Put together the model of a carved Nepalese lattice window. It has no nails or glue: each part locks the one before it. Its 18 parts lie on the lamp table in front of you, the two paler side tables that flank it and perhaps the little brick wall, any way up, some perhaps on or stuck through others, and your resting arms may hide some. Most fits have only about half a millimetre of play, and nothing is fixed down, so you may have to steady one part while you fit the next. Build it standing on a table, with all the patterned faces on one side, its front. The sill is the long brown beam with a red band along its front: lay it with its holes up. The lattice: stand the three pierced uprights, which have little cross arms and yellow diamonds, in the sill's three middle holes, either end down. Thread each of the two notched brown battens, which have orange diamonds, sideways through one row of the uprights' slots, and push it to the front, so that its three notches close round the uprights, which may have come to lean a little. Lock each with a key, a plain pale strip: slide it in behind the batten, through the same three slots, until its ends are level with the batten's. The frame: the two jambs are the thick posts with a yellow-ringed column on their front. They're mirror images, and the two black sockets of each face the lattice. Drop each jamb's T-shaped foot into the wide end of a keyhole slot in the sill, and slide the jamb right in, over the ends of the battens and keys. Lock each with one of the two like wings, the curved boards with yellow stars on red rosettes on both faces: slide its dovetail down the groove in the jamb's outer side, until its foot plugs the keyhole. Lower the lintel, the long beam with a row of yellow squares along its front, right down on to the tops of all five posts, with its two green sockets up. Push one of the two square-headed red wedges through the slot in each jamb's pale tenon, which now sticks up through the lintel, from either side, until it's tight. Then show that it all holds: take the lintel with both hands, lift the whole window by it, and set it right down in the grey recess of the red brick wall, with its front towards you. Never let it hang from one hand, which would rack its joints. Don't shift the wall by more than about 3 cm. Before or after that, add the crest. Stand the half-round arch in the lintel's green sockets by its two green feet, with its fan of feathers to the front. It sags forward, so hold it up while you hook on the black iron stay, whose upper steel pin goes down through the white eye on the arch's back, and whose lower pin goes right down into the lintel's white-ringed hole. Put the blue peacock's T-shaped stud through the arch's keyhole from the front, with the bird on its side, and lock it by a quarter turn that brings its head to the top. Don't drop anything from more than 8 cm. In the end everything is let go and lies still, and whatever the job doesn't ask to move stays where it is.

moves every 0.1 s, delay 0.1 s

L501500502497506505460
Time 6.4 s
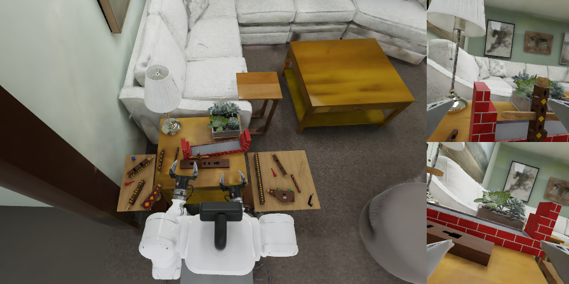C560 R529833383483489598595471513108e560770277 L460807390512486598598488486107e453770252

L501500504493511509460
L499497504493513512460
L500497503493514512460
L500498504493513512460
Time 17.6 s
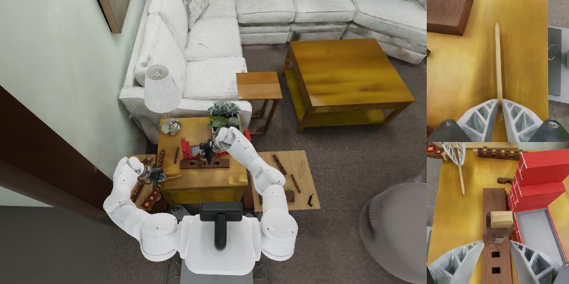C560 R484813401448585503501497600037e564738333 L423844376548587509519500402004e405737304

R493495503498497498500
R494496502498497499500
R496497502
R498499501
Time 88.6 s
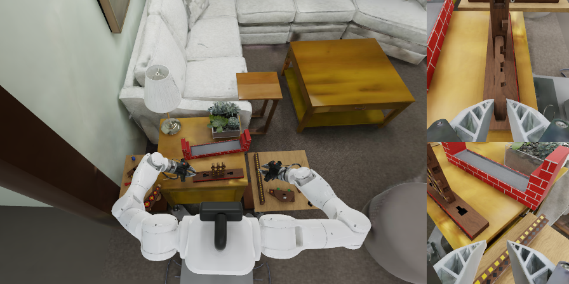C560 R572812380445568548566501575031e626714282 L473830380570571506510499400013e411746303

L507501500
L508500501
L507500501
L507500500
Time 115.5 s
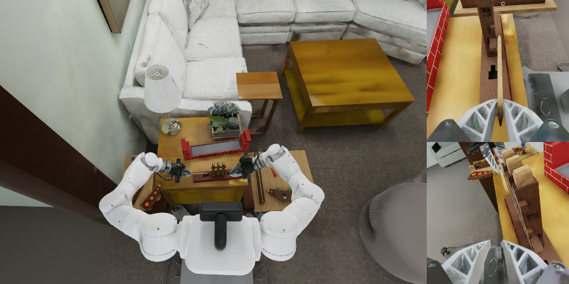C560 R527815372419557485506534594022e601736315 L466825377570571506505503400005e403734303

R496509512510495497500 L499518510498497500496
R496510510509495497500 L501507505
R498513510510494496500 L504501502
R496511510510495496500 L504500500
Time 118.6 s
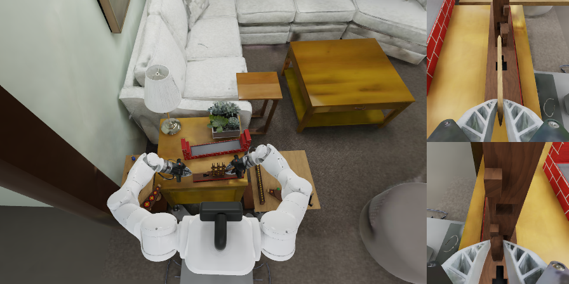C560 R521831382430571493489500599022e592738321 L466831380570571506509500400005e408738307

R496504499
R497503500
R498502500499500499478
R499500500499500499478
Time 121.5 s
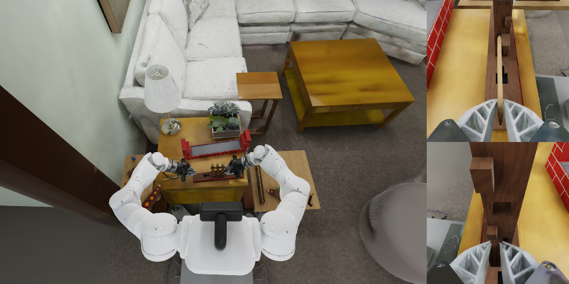C560 R519832381430571492489501599012e591739322 L473831380570571506509499400005e409739308

L506500500
L506499501
L507500501
L508500501
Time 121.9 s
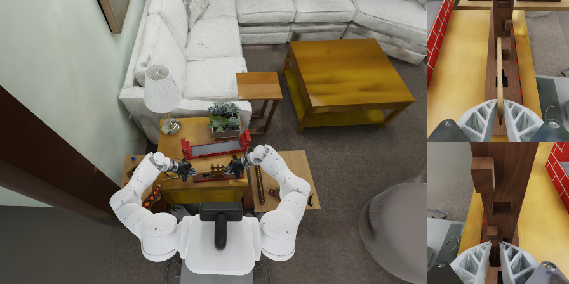C560 R519832381430571492489501599012e591739322 L475831381570571506509499400005e410740308

L508500501
L509499501
L509499501
L510499501
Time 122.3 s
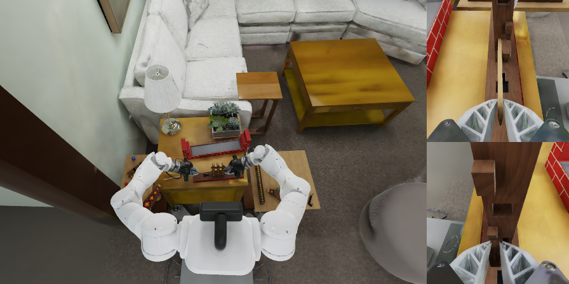C560 R520832382430571492490501599012e591739322 L477831381570571506510499400005e410740308

L511498501
L509498500
L508498501
L509499501
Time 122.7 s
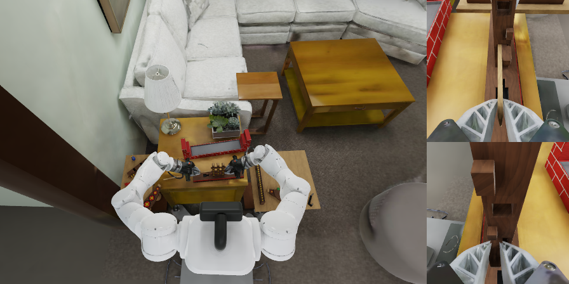C560 R520832382430571492490501599012e591739322 L480831381570571506509499400005e411740309

L509499501
L508498501
L509498501
L509498501
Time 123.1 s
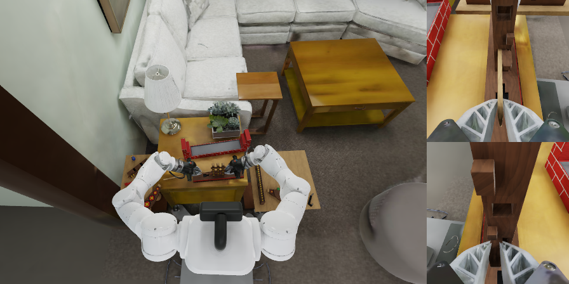C560 R520832382430571492490501599012e591739322 L482831381570571506509499400005e411741309

L510499501
L510500501
L510500501
L508499502
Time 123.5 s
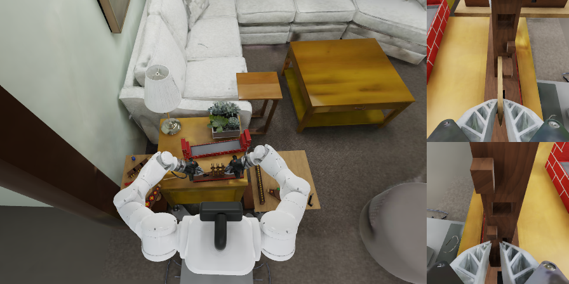C560 R519832382430571492489501599012e591739322 L485831381570571506509499400005e412741310

L508498502
L508498502
L508499501
L509499502
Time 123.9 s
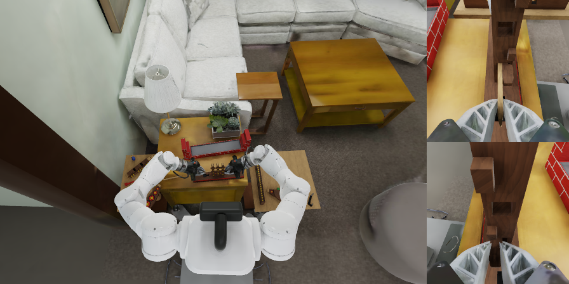C560 R519832382430571492489501599012e591739322 L488831382570571506509499400005e413742310

L509500502
L507499501
L505499501
L503499501
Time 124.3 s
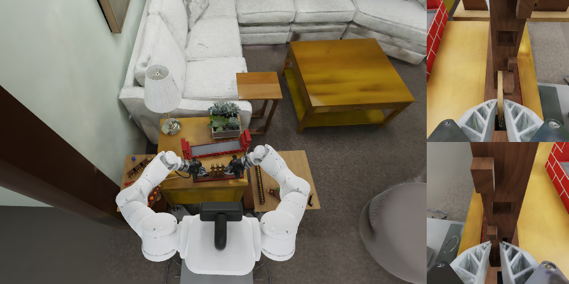C560 R519832382430571492489501599012e591739322 L490831382570571506509499400005e414742311

L502499501
hold
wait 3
R500500500500500500514 L501499501500500499514
R500500500500500500508 L501499501500500499508
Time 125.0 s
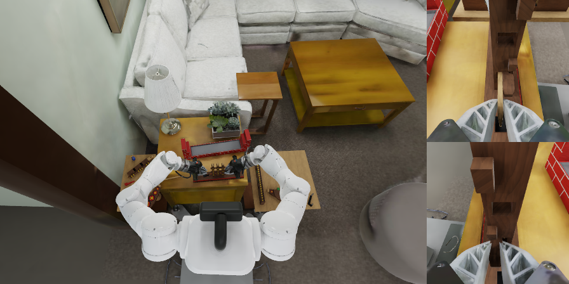C560 R519832382430571492489501599013e591739322 L491831382570571506509500400007e414742311

R500500500500500500505
L498501500
hold
hold
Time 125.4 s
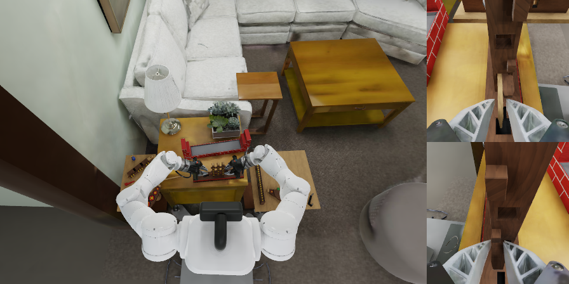C560 R519832382430571492489501599020e591739322 L491831382571571506509500400014e414742311

hold
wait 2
R505499500 L493499498
R510497501 L486498498
R515496502 L481499498
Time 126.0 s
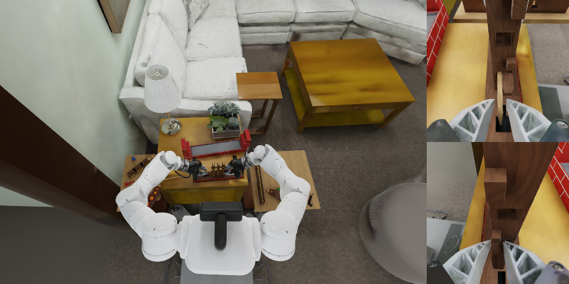C560 R520832381430571492489501599020e591739322 L490830382571570506509500400014e414742311

R518495504 L480499497
R514497503500501500480 L483500497500499499486
R508499503500501500480 L487500498501499497486
R503500501500500500492 L493501498501499494500
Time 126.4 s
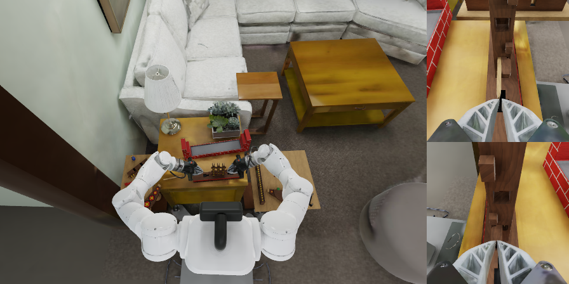C560 R525830382430571492489501599009e593738321 L483829382572569507509500400002e411741309

R502500501500500499492 L496502499500499492500
R499500500500500499492 L500503499500500493500
R496500500 L503503500500500494500
R497500500 L507501500500499497500
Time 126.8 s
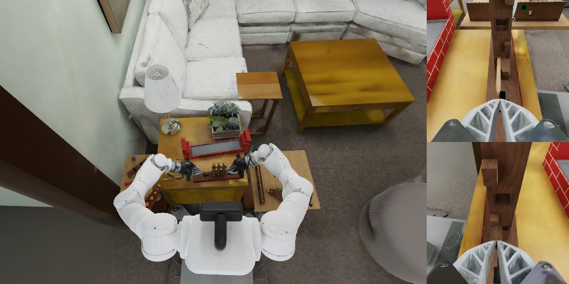C560 R525830382430571492489501599009e593737321 L483829381579561508509500400000e413743308

L510502500
L512500500
L512501500
L512501500
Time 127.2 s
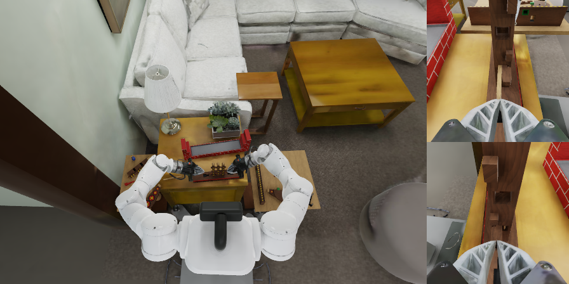C560 R524830382430571492489501599009e593737321 L486829382580560509510500401000e414744309

L511501500
L508500500
L505500500
L505500500
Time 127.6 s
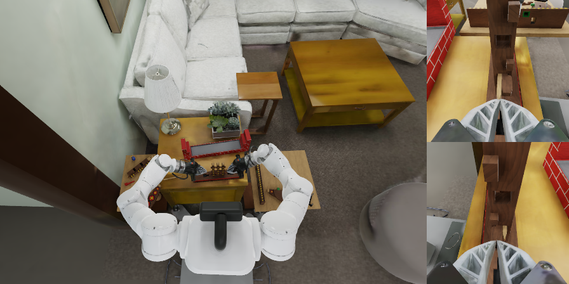C560 R524830382430571492489501599009e593737321 L490829382580560508510500401000e415744309

L505501499
L506501499
L506501500
L505501499
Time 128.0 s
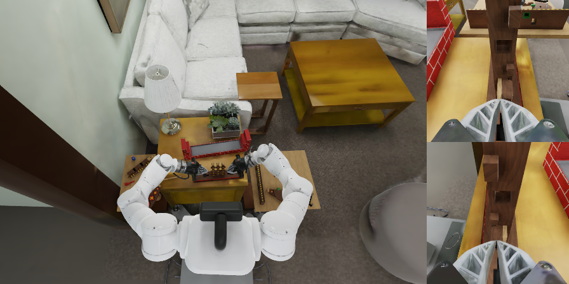C560 R524830382430571492489501599009e593737321 L492829382580560508510500401000e415745309

L503501500
hold
hold
hold
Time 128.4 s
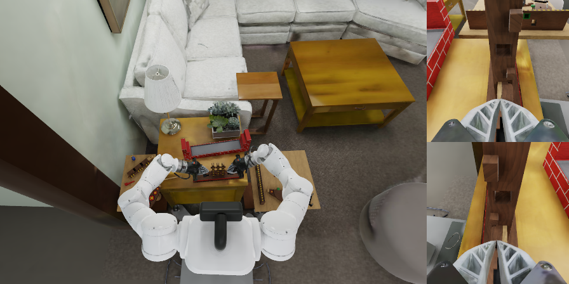C560 R524830382430571492489501599009e593737321 L493829382580560508510500401000e415745310

hold
R512494501 L489497498
R524488502 L478493497
R535486502500505500516 L471488498500497500500
R538486500500510499516 L471486499499494501500
